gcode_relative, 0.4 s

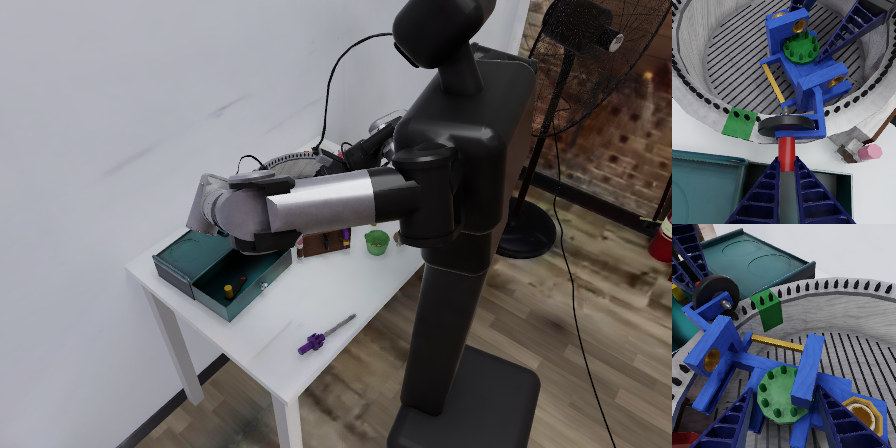R 399 -69 103, 64 60 -48, 66 -75 -4, 53. L 429 74 128, -2 -70 -71, -100 4 -1, 14. Camera -151 858 1044, 31 -65 -70, -90 -44 1

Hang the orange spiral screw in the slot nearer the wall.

T1 G91 G1 X-15.0 Y-25.3 Z28.9 A0.0 B0.0 C0.0 S51.4
T2 G91 G1 X0.0 Y0.0 Z0.0 A0.0 B0.0 C0.0 S0.0
